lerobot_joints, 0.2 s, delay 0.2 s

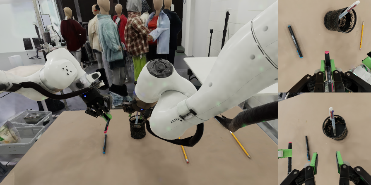R joints 26 -10 14 -140 -29 167 72, 450 -13 186, 54 29 -79, 3 -95 -32, 36. L joints -19 -8 -5 -131 -33 130 -7, 460 115 172, 1 -46 -89, 5 -89 46, 9. Camera -148 -82 579, 90 7 -43, 5 -100 -7
{"right_j1.pos": 26.4, "right_j2.pos": -9.8, "right_j3.pos": 14.1, "right_j4.pos": -140.2, "right_j5.pos": -28.8, "right_j6.pos": 167.0, "right_j7.pos": 72.4, "right_grip.pos": 45, "left_j1.pos": -19.3, "left_j2.pos": -8.4, "left_j3.pos": -5.0, "left_j4.pos": -130.8, "left_j5.pos": -32.7, "left_j6.pos": 129.9, "left_j7.pos": -7.4, "left_grip.pos": 12}

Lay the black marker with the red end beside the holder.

{"right_j1.pos": 47.2, "right_j2.pos": -13.4, "right_j3.pos": -4.7, "right_j4.pos": -142.8, "right_j5.pos": 12.8, "right_j6.pos": 162.7, "right_j7.pos": 34.5, "right_grip.pos": 45, "left_j1.pos": -22.5, "left_j2.pos": -7.7, "left_j3.pos": -6.0, "left_j4.pos": -133.3, "left_j5.pos": -43.0, "left_j6.pos": 134.8, "left_j7.pos": -1.3, "left_grip.pos": 0}
